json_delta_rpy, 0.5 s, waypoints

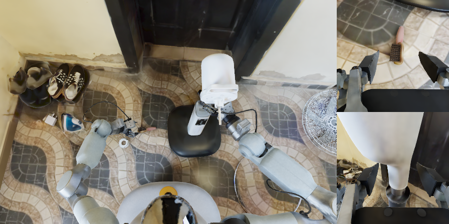R 545 -155 652, 83 55 -12, 55 -83 -1, 63. L 505 192 104, 20 -55 -81, -95 -33 -1, 68. Camera 152 3 1675, 28 0 -96, 0 -100 0

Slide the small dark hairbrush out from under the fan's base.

{"right": {"position": {"x": -34.5, "y": -23.8, "z": 9.9}, "rotation": {"roll": 0.0, "pitch": 0.0, "yaw": -0.2}, "grip": 0.69}, "left": {"position": {"x": 0.2, "y": 0.1, "z": 0.2}, "grip": 0.75}}
